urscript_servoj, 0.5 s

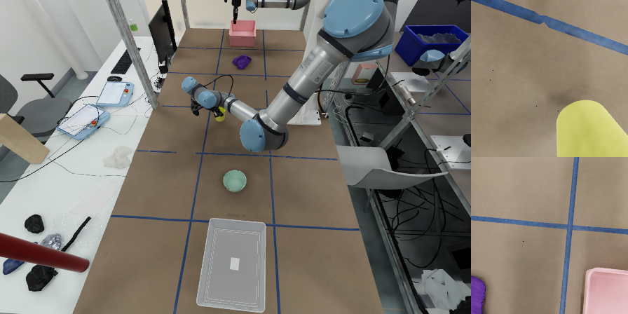R joints 91 -97 98 -81 137 2, 463 -803 230, 10 6 -99, 8 -100 -5, 35. L joints -48 -133 -72 -93 -152 -65, 505 170 106, -44 -25 -86, 33 -94 10, 7. Camera 375 1119 1004, 3 -58 -82, -100 -4 0
servoj([1.5842, -1.7013, 1.7096, -1.4175, 2.3831, 0.0347]) # right
rq_move(155) # right
servoj([-0.8384, -2.3244, -1.2590, -1.6225, -2.6479, -1.1388]) # left
rq_move(235) # left

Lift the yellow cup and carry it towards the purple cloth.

rq_move(152) # right
servoj([-0.8553, -2.3223, -1.3044, -1.5590, -2.6551, -1.1125]) # left
rq_move(255) # left
